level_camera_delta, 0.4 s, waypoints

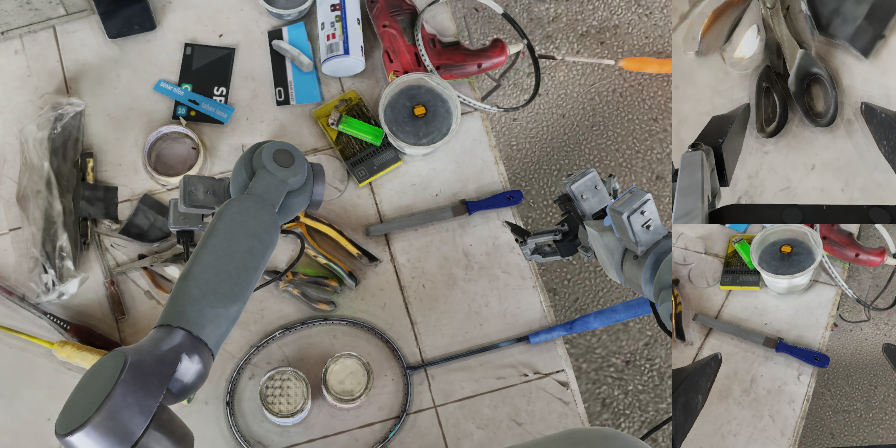R 252 1247 368, -40 74 54, 80 0 60, 101. L -186 1420 358, -38 93 0, -2 0 100, 72. Camera 1439, 0 97 26, 100 0 0

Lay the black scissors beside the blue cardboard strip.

R500500500500500500501 L498506497499499500501
